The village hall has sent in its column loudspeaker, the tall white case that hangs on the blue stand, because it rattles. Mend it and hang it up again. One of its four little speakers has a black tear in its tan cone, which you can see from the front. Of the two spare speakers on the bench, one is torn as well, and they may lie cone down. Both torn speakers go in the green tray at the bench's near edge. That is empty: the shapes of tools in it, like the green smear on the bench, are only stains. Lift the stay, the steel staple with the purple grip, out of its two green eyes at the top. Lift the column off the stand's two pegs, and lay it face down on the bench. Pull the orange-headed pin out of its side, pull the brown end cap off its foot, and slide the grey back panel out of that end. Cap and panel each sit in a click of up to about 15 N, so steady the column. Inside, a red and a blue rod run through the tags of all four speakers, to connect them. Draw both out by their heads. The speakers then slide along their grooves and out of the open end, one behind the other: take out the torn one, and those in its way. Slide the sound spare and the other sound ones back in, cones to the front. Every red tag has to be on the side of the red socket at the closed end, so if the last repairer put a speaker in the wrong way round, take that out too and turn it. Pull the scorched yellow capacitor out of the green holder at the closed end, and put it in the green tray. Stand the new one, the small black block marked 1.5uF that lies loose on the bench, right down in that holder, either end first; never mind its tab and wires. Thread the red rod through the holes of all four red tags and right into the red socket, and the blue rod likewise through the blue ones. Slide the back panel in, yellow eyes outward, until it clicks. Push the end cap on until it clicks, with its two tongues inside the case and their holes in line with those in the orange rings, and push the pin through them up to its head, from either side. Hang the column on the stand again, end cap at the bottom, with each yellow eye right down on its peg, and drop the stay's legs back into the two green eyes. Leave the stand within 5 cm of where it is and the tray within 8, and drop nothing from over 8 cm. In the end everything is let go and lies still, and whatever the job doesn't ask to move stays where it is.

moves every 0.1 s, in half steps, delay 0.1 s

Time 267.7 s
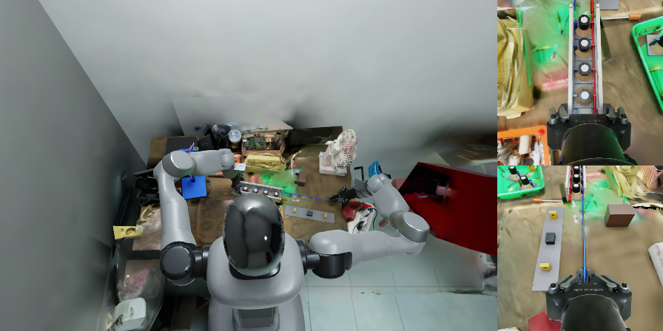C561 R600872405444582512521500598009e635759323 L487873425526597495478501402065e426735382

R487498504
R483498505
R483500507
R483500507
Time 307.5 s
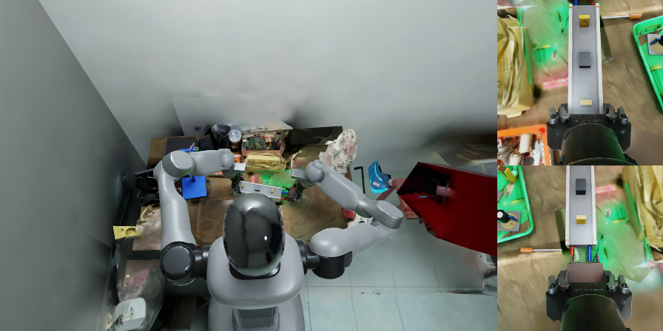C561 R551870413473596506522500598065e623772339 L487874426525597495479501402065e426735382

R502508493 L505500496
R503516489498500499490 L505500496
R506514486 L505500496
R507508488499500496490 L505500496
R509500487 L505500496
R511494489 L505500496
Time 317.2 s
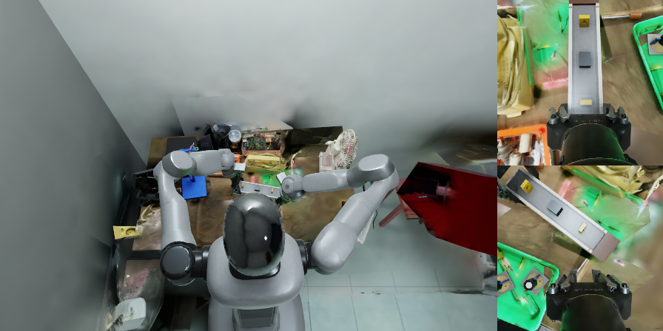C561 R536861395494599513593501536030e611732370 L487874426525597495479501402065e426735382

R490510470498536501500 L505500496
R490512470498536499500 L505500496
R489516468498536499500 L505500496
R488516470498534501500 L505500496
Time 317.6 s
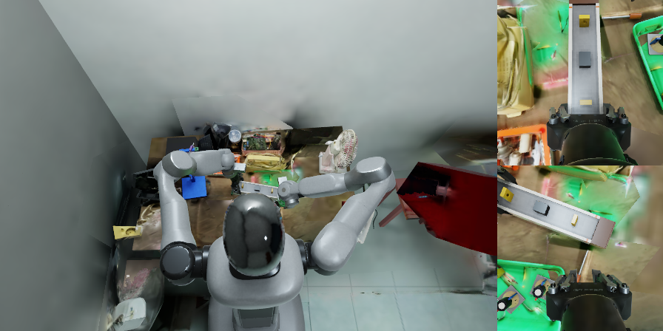C561 R535864390498599513600501509030e611737370 L487874426525597495479501402065e426735382

R492510479498520501500 L505500496
R493508483498516501500e502528493 L505500496
R494510485498518501500e504532491 L505500496
R497512480498516501500 L505500496
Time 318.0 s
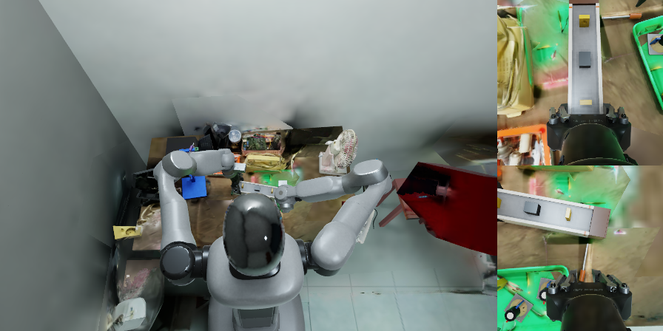C561 R533866386500599512600501494030e610742370 L487874426525597495479501402065e426735382

R499510488500514500500 L505500496
R499506490500510500500 L505500496
R497506490498510501500 L505500496
R497506488498512501500 L505500496
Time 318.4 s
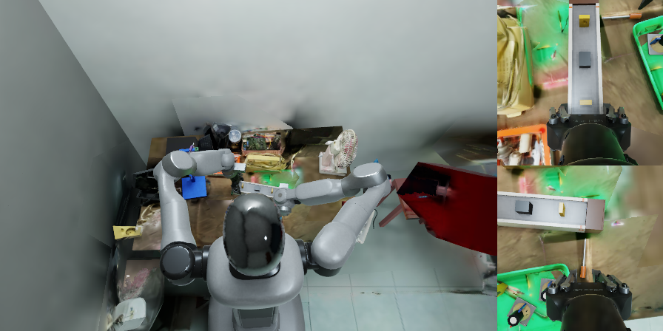C561 R533868384501599512599501485030e610746369 L487874426525597495479501402065e426735382

R497508490499512498500e502528491 L505500496
R498506492499508498500e504526491 L505500496
R497502497 L505500496
L505500496
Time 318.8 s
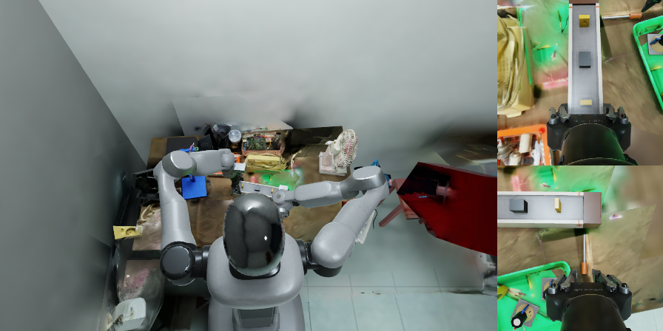C561 R532869382502599511598501480030e610749368 L487874426525597495479501402065e426735382

L505500496
L505500496
L505500496
L505500496
L505500496
L505500496
L505500496
L505500496
L505500496
L505500496
L505500496
R499516498 L505500496
R499526496502498499500 L505500496
R498530492 L505500496
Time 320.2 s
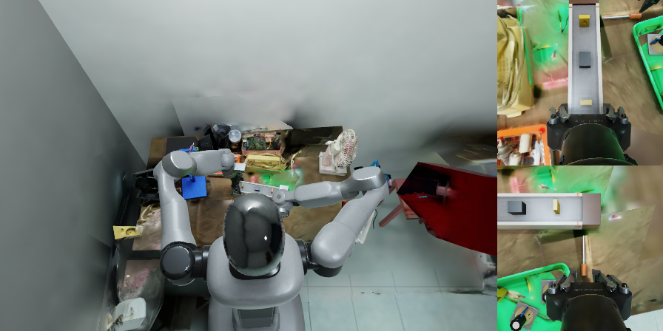C561 R533871383502599512598500479030e610750368 L487874426525597495479501402065e426735382

R497520490 L505500496
R498516494e500516494 L505500496
R497514497e500516494 L505500496
R499514496 L505500496
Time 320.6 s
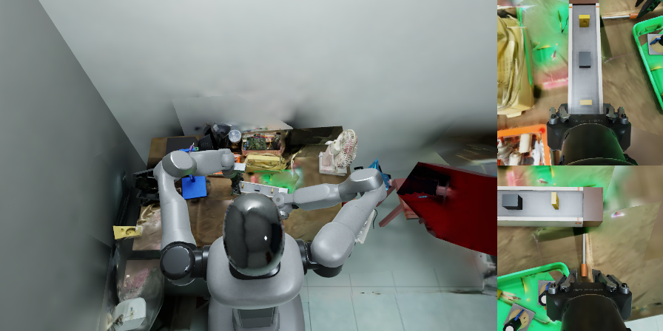C561 R533874382502599512598500480030e609753368 L487874426525597495479501402065e426735382

R500514500 L505500496
R498514499 L505500496
R497514497 L505500496
R497512497 L505500496
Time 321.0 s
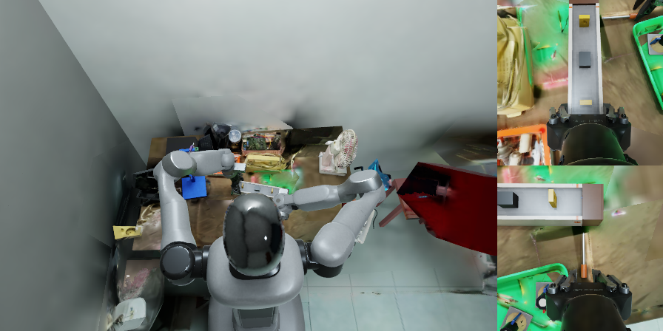C561 R533877382502599512598500480030e609755367 L487874426525597495479501402065e426735382

R497508497 L505500496
R497502497 L505500496
R497502497500498500470 L505500496
R497502497500498500470 L505500496
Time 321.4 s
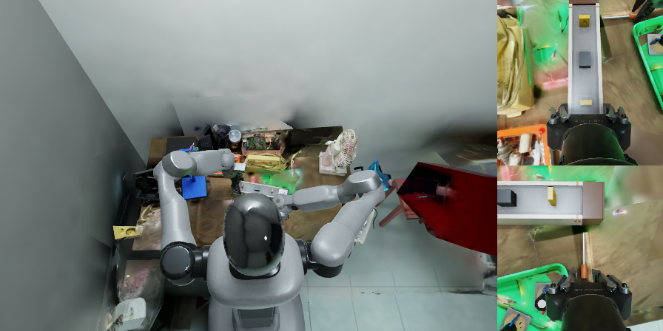C561 R533878382502599512598500480020e609755367 L487874426525597495479501402065e426735382

R497500497500498500480 L505500496
R499500498500500500490 L505500496
R499500498500500500490 L505500496
R500500500500500500490 L505500496
L505500496
L505500496
L505500496
L505500496
L505500496
L505500496
L505500496
L505500496
L505500496
L505500496
L505500496
L505500496
L505500496
R492488502502500499490 L505500496
R485476506506502500490 L505500496
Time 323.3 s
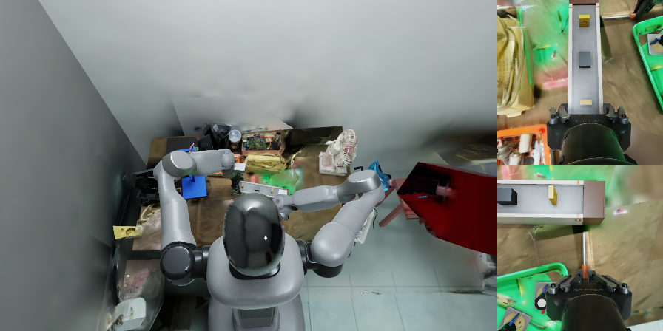C561 R533877382503599513598500480011e608755368 L487874426525597495479501402065e426735382

R480468512508502500490 L505500496
R482468517508500500490 L505500496
R489474520 L505500496
R497482519 L505500496
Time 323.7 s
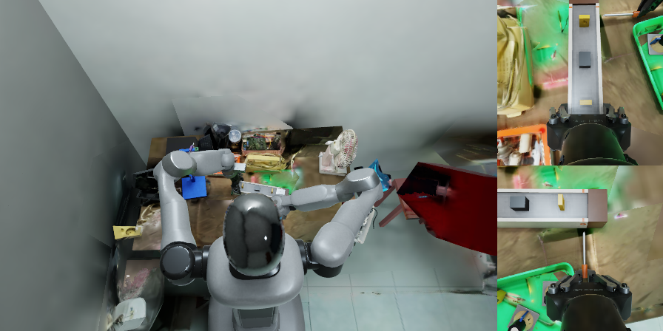C561 R530872383503598517598501480011e607754369 L487874426525597495479501402065e426735382

R501490512 L505500496
R502494508 L505500496
R504498505 L505500496
R502498506 L505500496
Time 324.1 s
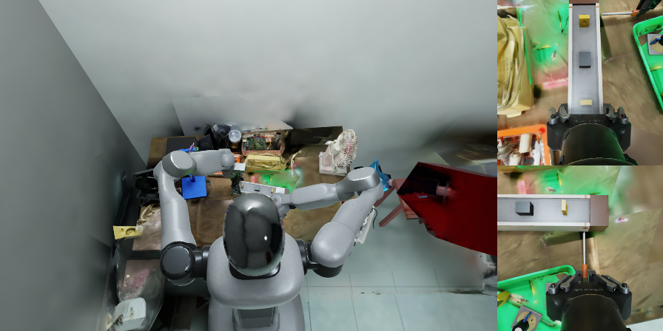C561 R529871385503598517598501480011e607753369 L487874426525597495479501402065e426735382

R502498506 L505500496
R502496506 L505500496
R503498503 L505500496
L505500496
L505500496
L505500496
L505500496
L505500496
L505500496
R501500504 L505500496
R504500505 L505500496
R503500510 L505500496
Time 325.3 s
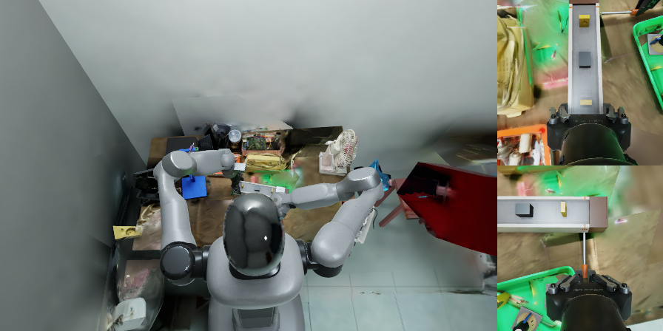C561 R530871385503598517598501480011e608753369 L487874426525597495479501402065e426735382

R502498514 L505500496
R502498514 L505500496
R501500512 L505500496
R501500512 L505500496
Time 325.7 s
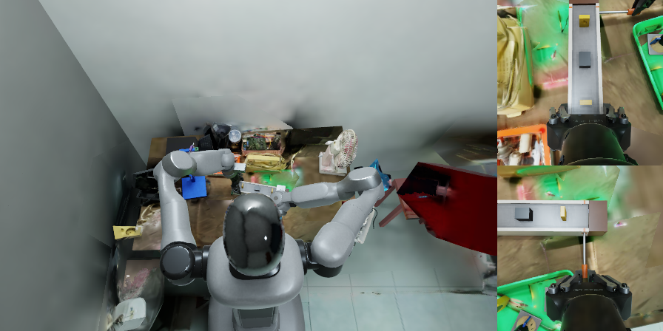C561 R531871387503598517598501480011e608752369 L487874426525597495479501402065e426735382

R501500512 L505500496
R501500510 L505500496
R499500504 L505500496
L505500496
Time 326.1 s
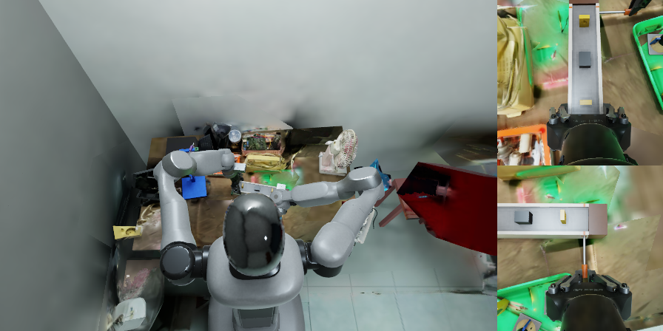C561 R531871389503598517598501480011e608752369 L487874426525597495479501402065e426735382

L505500496
L505500496
L505500496
L505500496
L505500496
L505500496
L505500496
L505500496
L505500496
L505500496
R502500516498502499490 L505500496
R505502534 L505500496
R509500549 L505500496
R508500545 L505500496
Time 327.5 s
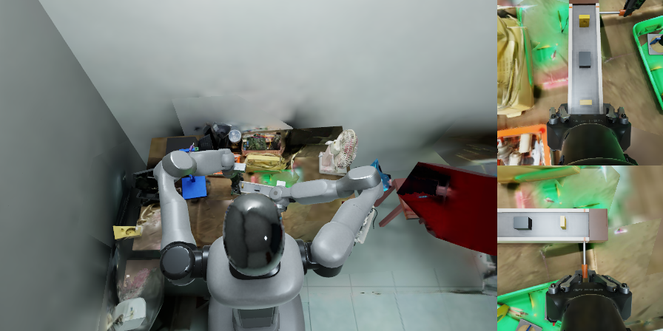C561 R532871394504599516598500479011e607752370 L487874426525597495479501402065e426735382

R507500533e506510492 L505500496
R505500526e508512490 L505500496
R504500522 L505500496
R503500518 L505500496
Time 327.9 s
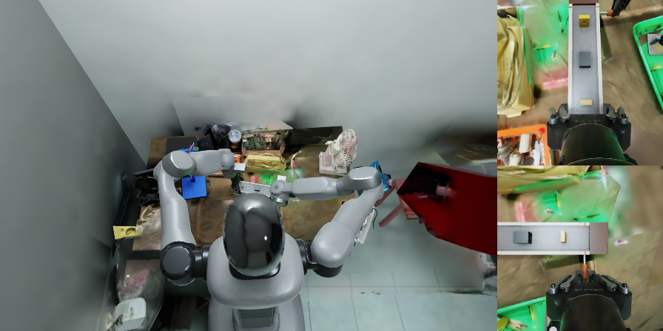C561 R533871400504599516598500479011e608752369 L487874426525597495479501402065e426735382

R504500513 L505500496
R502500514 L505500496
R502500516 L505500496
R502500514e505508495 L505500496
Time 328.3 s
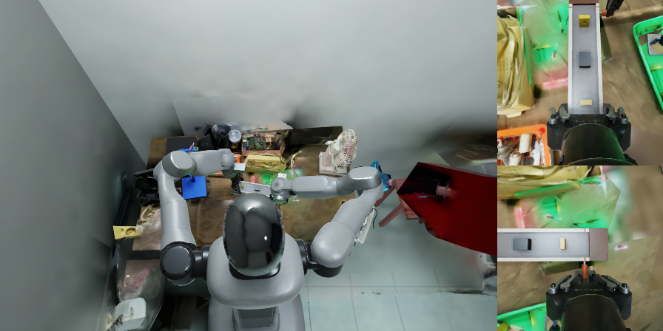C561 R533871402504599516598500479011e608753369 L487874426525597495479501402065e426735382

R501500512e504510493 L505500496
R502500514 L505500496
R501500510 L505500496
R500500508 L505500496
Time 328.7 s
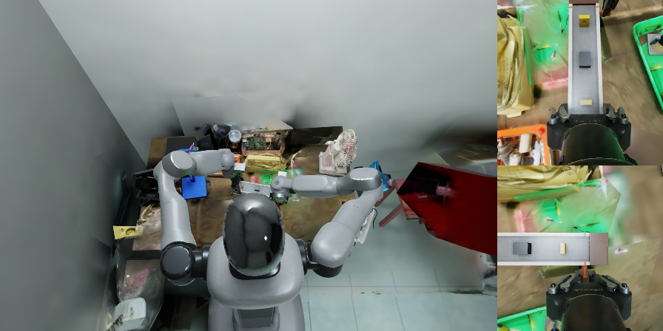C561 R534871404504599516598499479011e608753369 L487874426525597495479501402065e426735382

R500500508 L505500496
R502500508 L505500496
R502500508 L505500496
R500500508 L505500496
R500500508 L505500496
R502500508 L505500496
R502500508 L505500496
R500500508 L505500496
R500500508 L505500496
R502500508 L505500496
R502500508 L505500496
R500500508 L505500496
R500500508501502502520 L505500496500500500524
R502500508501502502520 L505500496500500500524
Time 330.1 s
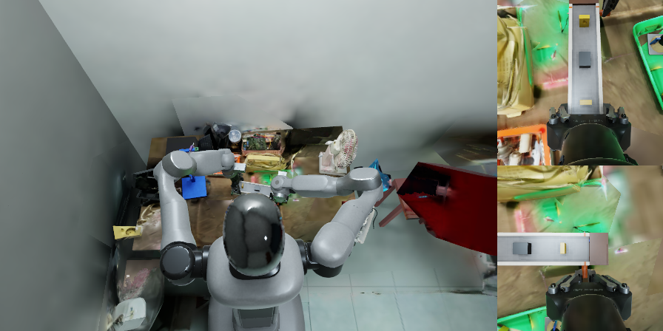C561 R534871404504599516598500479013e608753369 L487874426525597495479501402066e426735382

R502500506501502502516 L505500496500500500521
R503502497499500498505 L501492510502498499507
R501502496 L499492513
R499502496 L500496508
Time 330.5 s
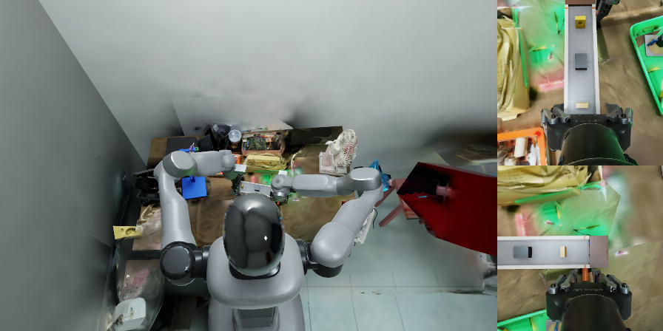C561 R534871405503599516598500478030e608753369 L487874424525597494478500402087e426735382

L502498506
L501498504
R501474498 L501470502
R501448498 L500444500
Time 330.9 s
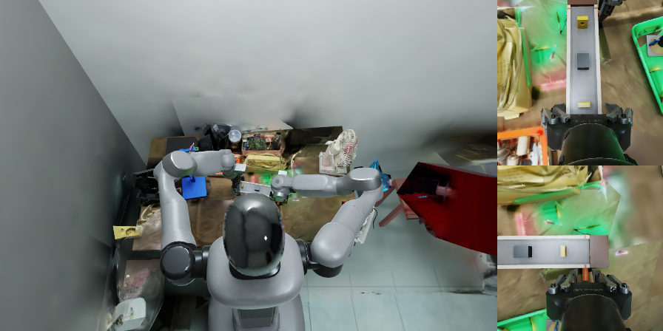C561 R534870404504599515598499478030e608752368 L487872425525597495479500402087e424732382

R492432508501490502500 L492412492500496494505
R485430514501480502500e517480493 L480400474499494490505
R486454516502476499540e509492495 L471414469501490487500
R483480515502476501540 L477432461501490487500
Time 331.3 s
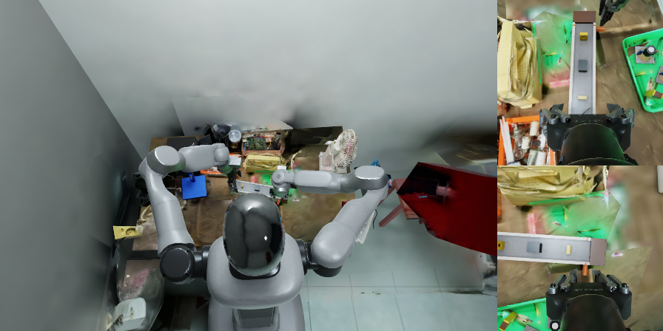C561 R532858406502599516599499490040e610749368 L483854424531595498484503401092e414721378

R486494510500476500540 L473444456499490488500e431456459
R492494510500484500532 L483460469499494490500
R492494510502484499521 L482462472499494490500
R489494511502480499511 L476452467499490488500
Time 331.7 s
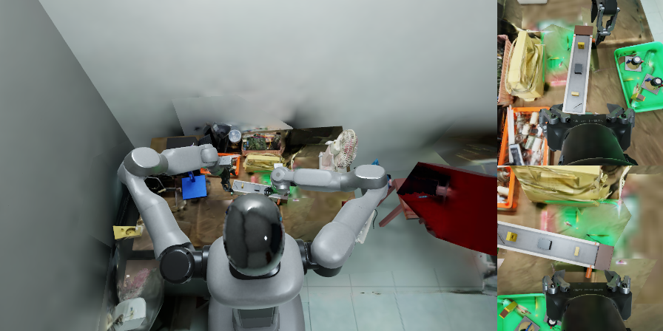C561 R530857407500599516600500504090e610748369 L479844418538592500491504400092e400713370

R487494512499476498500 L469440469501488487500
R491494511499484498500 L480462472500494492500
R491494511502484499500 L482462472500492492500
R489494511500478500500 L475450470499490490500
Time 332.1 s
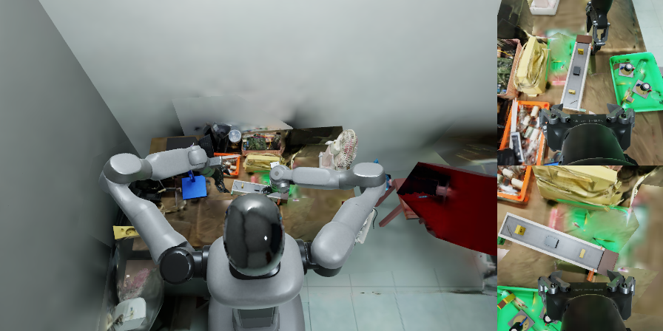C561 R527857408498599516598499518092e608746370 L473834414545589504499505400092e389709360

R489494511500476500500 L468440467501488487500
R493494512502486499500 L482462474499492490500
R492496508500484500500 L482464472499492490500
R488496510500478500500e486472516 L475450470499490490500
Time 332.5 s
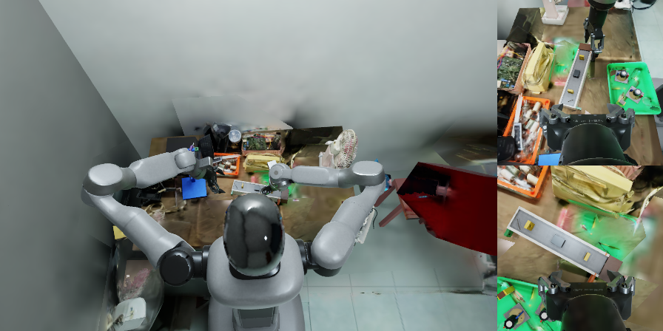C561 R525856410496599515595499532092e607744372 L468824410551585509507506400092e378707348

R489494513502476499500e481462520 L468440467499488488500
R495494512501484498500 L482460474499494490500
R495496512499484498500 L480462474499494490500
R489496511500478500500 L476450471501490489500
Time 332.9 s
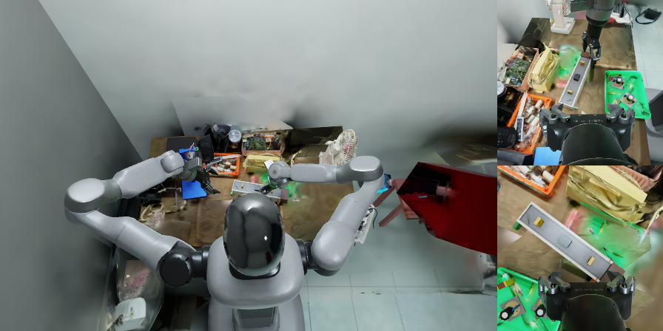C561 R523855411494599514589499545092e604739374 L462814405557581512515504401092e370708334

R489496513502478499500e476456519 L469442471501488487500
R494496508500486500500e473448522 L484462473500494492500
R498494515501482498500 L482462478502492491500
R494496516502478499500 L476450471501490489500
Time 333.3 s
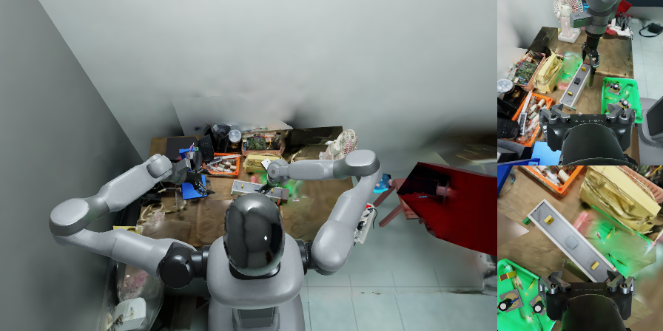C561 R521855413492599513582499557092e600733377 L457804401561577517522504403092e363713318

R489498511500476500500e473466516 L471442469501488487500e472562400
R494498508500486500500e469456517 L484458480501494489500
R496496516501484498500 L484460480501492489500
R493498512501476498500 L474450474501490489500
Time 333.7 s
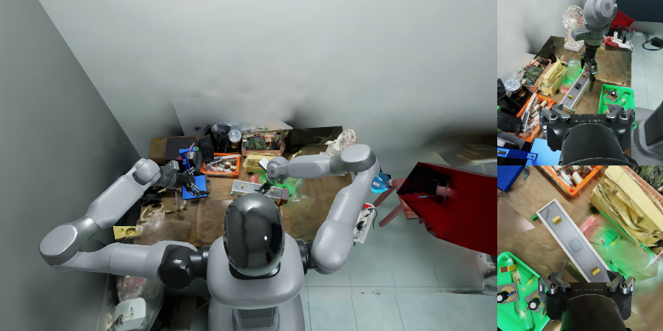C561 R519855414489599511573500568092e596728380 L451795396565572522530502405092e359726302

R489498513502474499500 L474440472503488487500
R494498510500486500500e468462513 L488460487502494491500
R495500512500484500500e463462515 L490466488502496493500
R492500515502476499500 L483464484500494494500
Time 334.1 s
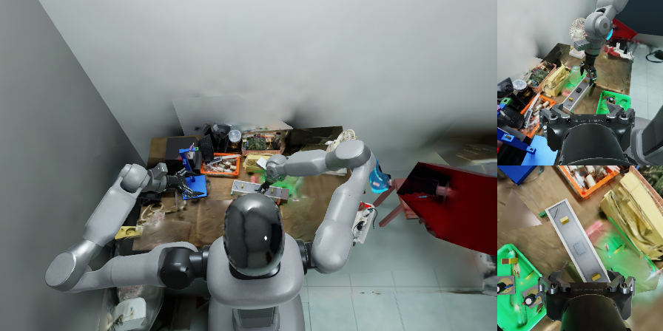C561 R516855415487599509562501579092e591723382 L447786392569568526536501407092e359742290

R492502515502478499500 L484464486502492491500
R496500509502488499500e463468510 L493480491
R492502510500480500500e450462514 L499494496e498488494
R490504515501468498500 Le496476499
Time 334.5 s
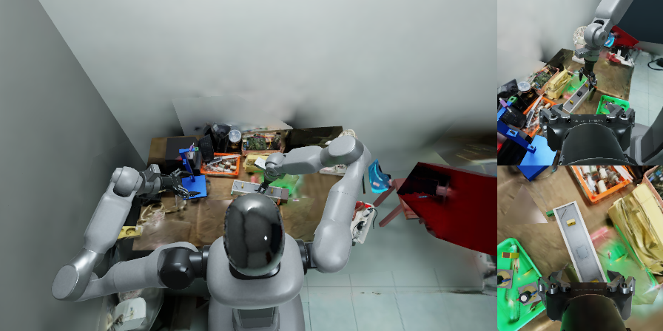C561 R514856416485599507549501587092e585719384 L445782390570565530539500408092e361748286

R495504518501480498500
R493504512502484499500
R493506512502482501500e455476508
R492506508500482500500e450474508
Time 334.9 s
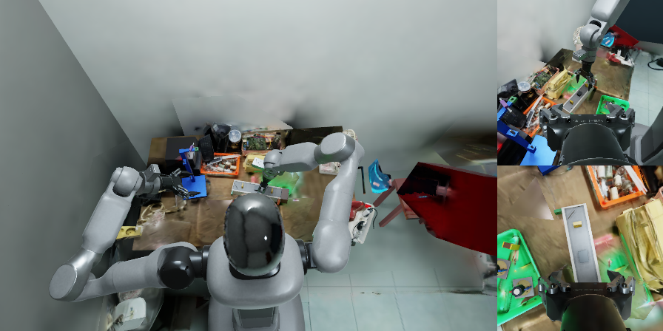C561 R511857418483598505536501593092e578716386 L445781390570565530539500408092e360746285

R497502513501482498500
R499500511502490499500 Le496482501
R498502509500492500500 Le496480501
R494504508500486500500
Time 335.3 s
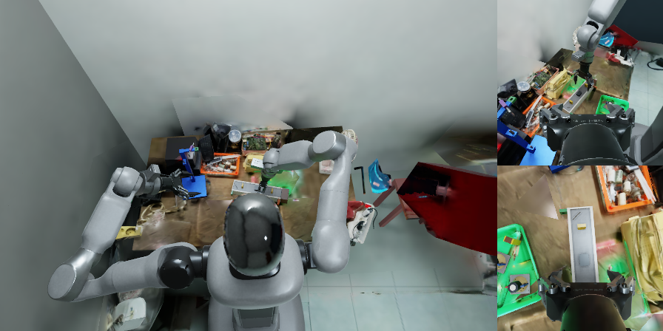C561 R511858419484599504526501596092e572714387 L445782390570565529539500408092e360745285

R492504510502488499500
R497504505
hold
hold
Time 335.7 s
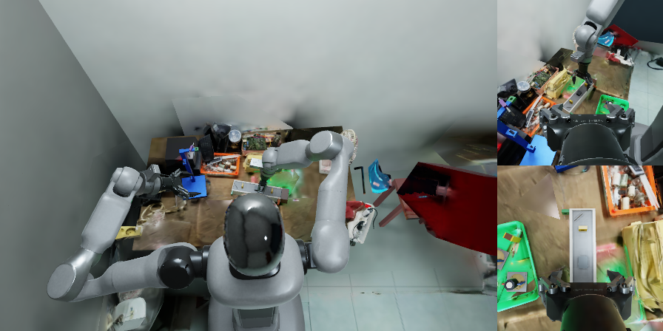C561 R510858421484599504522500598092e571714387 L445782390570565529539500408092e360744285

hold
hold
hold
R499520496
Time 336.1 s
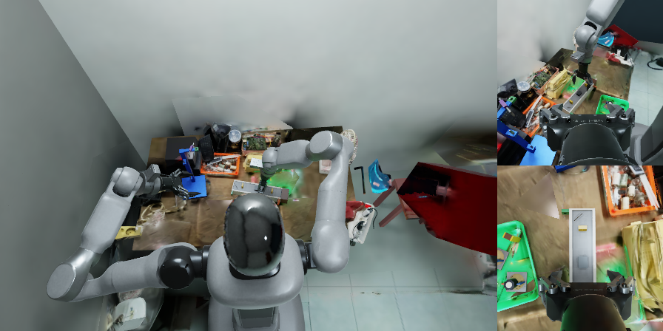C561 R510858421484599504521500598092e570715388 L445782390570565529539500408092e360744285

R498542492499498502500
R500550492
R504542499
R501534502e505536503
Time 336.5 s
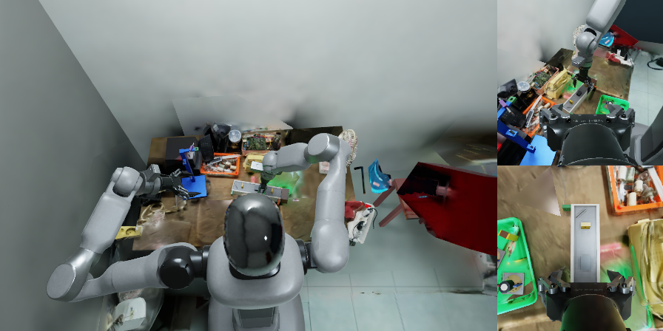C561 R510867419482598503520501598092e570720388 L445782390570565529539500408092e360744285

R501522502e509528502
R498516501
R499514504
R501516504
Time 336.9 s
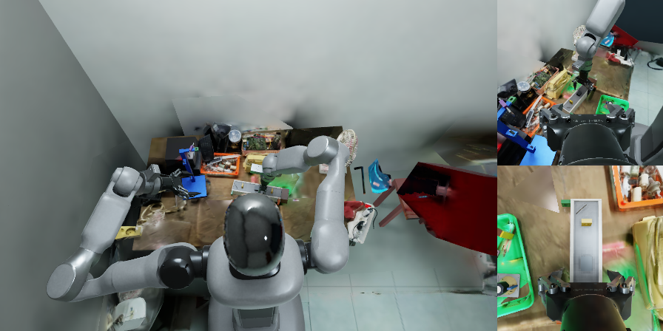C561 R510871419483598503520501598092e570725389 L445782390570565529539500408092e360744285

R499514502
R499512502
R501512502
R502512501
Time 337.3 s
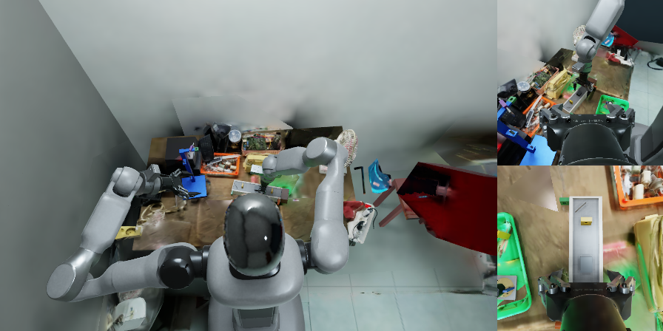C561 R510873420482598503521501598092e570727389 L445782390570565529539500408092e360744285

R501508502e508514500
Re510512499
hold
R501498502500502500460
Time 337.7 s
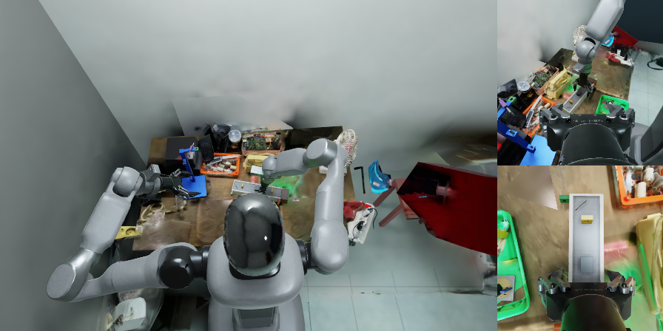C561 R510875419483598503520501598092e570729389 L445782390570565529539500408092e360744285

R501498502500502500460
R501498502500502500460
R500500500500500500460
R500500500500500500460
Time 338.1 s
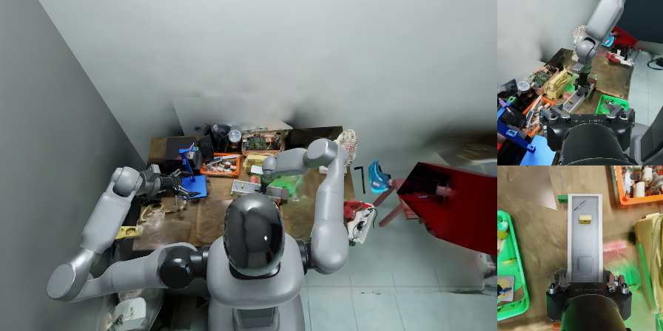C561 R510875420483598503521501598065e571729389 L445782390570565529539500408092e360744285

R500500500500500500460
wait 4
R499478498
R499458498
R479438498500496515490
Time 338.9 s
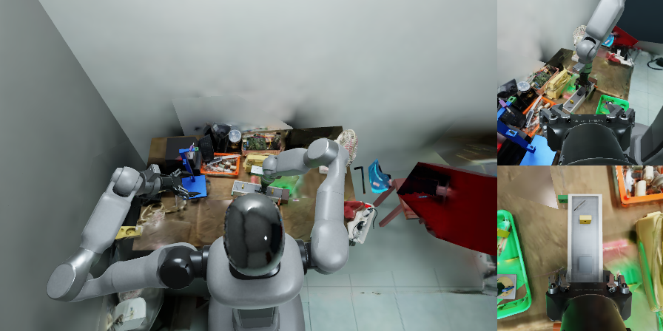C561 R511872418484599502521501598065e573727388 L445782390570565529539500408092e360744285

R459430495499490527490
R455438488498488532490
R452446484499486534490e558500484
R450448483497486536490e557512482
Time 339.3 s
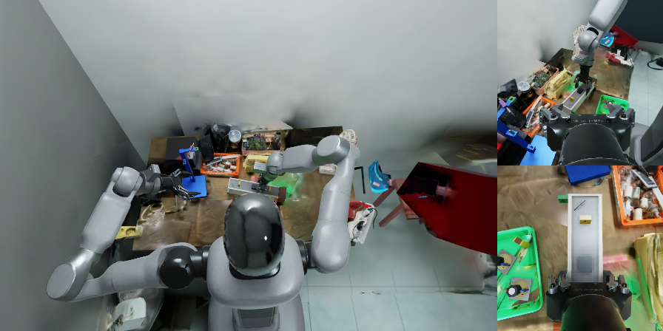C561 R502860416464593499511506599065e580723386 L445782390570565529539500408092e360744285

R447450481496488538490
R447450481496488538490
R449450481497488536490
R450450483497486536490
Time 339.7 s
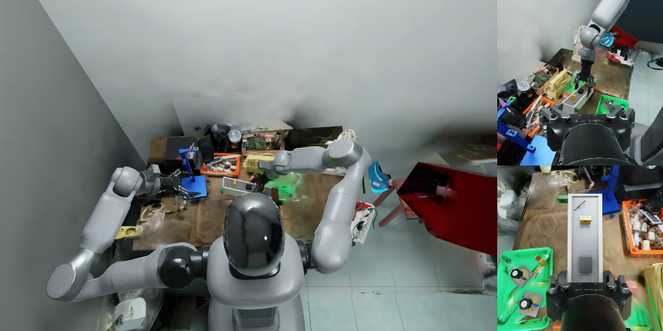C561 R492851411441580492500510599065e589726383 L445782390570565529539500408092e360744285

R450448485497486536490
R451450487497488536490e524540489
R451450487497488536490e520546490
R448448485496488538490
